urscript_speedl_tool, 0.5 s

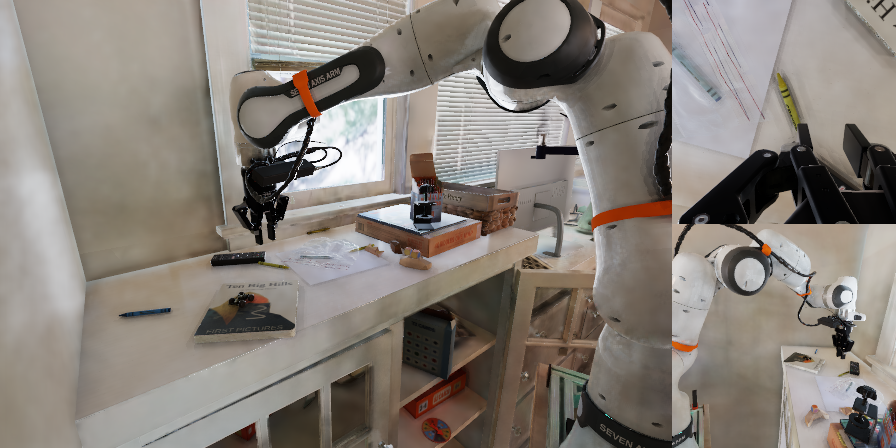R -169 243 719, 0 100 8, -69 5 -72, 31. Camera 332, -1 29 96, 100 2 0

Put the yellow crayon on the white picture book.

speedl(in_tool([-0.024, -0.041, 0.000, -0.04, 0.04, -0.38]), a=5)
rq_move(167)
